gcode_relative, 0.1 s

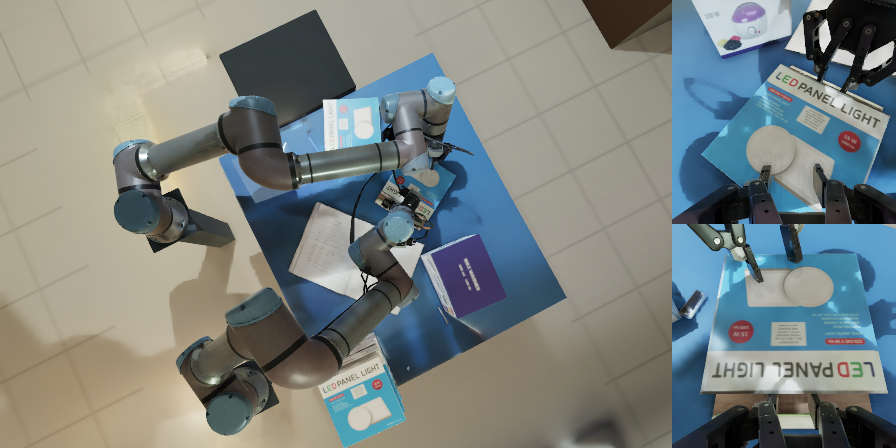R 712 -12 26, 29 17 -94, 50 -87 0, 34. L 831 81 58, -18 -41 -89, -89 45 -2, 45. Camera 434 -78 1420, 4 8 -100, 89 -45 0

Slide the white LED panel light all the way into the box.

T1 G91 G1 X0.0 Y0.0 Z0.0 A0.0 B0.0 C0.0 S33.9
T2 G91 G1 X5.6 Y1.2 Z-0.1 A0.8 B-2.0 C-2.6 S44.7
